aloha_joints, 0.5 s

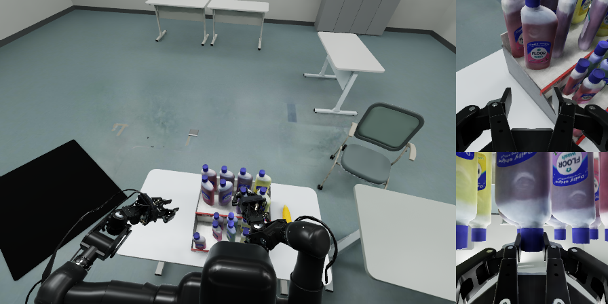R joints 134 -7 -42 111 -16 -37 -32, 476 -42 340, 89 20 -40, -22 98 0, 30. L joints -58 90 -21 -107 93 -22 -28, 380 282 309, 61 -50 -61, -64 -77 0, 55. Camera -42 8 1223, 65 4 -76, 9 -100 3
[-1.012, 1.578, -0.359, -1.862, 1.624, -0.382, -0.485, 0.63, 2.335, -0.123, -0.731, 1.944, -0.279, -0.645, -0.556, 0.34]

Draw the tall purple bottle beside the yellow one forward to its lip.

[-1.012, 1.578, -0.359, -1.862, 1.624, -0.382, -0.485, 0.62, 2.339, -0.101, -0.735, 1.984, -0.283, -0.714, -0.566, 0.12]
